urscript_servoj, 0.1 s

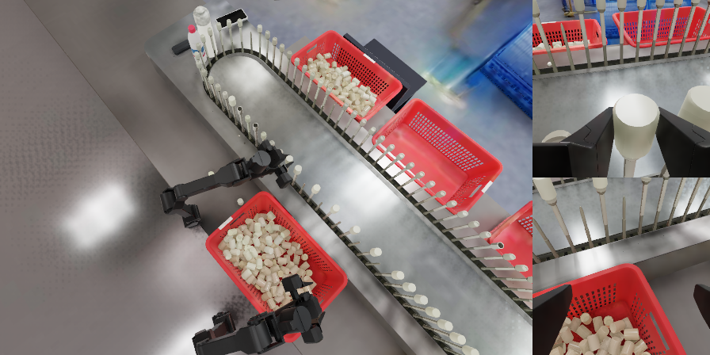R joints 0 83 114 -69 0 0, 355 -235 410, 78 0 -63, 0 -100 -1, 86. L joints -2 88 89 -26 -8 -4, 470 243 353, 90 11 -41, 13 -99 0, 23. Camera 241 -93 1342, 12 29 -95, 93 -36 1
servoj([-0.0002, 1.4533, 1.9872, -1.2124, 0.0020, 0.0078]) # right
rq_move(0) # right
servoj([-0.0310, 1.5292, 1.5586, -0.4594, -0.1408, -0.0729]) # left
rq_move(187) # left

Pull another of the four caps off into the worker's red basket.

servoj([-0.0326, 1.5528, 1.6733, -0.5511, -0.1425, -0.0736]) # left
rq_move(255) # left
